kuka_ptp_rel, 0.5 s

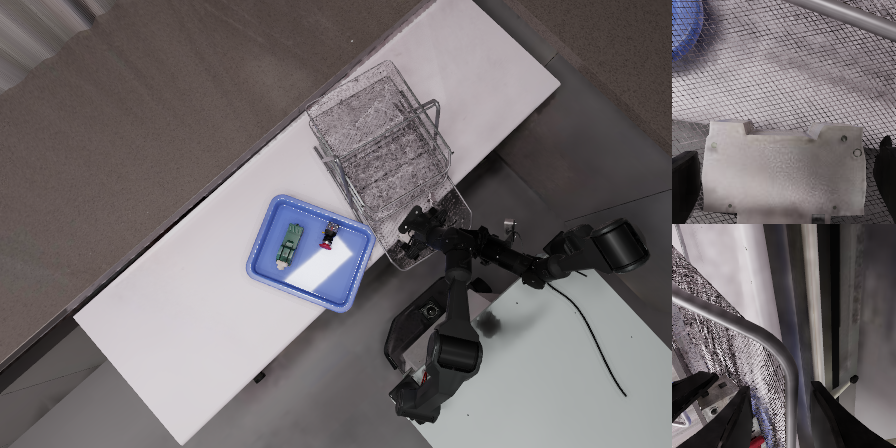R joints 75 99 -16 70 -56 90, 220 -106 51, 83 18 -53, -55 10 -83, 31. L joints -55 117 -84 22 52 -75, 320 -9 75, 34 4 -94, 16 -99 1, 96. Camera 347 258 1288, 11 -10 -99, -67 -75 0

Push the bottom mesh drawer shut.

R: PTP_REL {A1 -2.46, A2 -0.35, A3 -0.27, A4 -2.00, A5 0.71, A6 -0.70}
R: GRIP(0.0)
L: PTP_REL {A1 1.20, A2 -4.16, A3 -0.13, A4 -3.47, A5 1.29, A6 9.32}
L: GRIP(96.0)
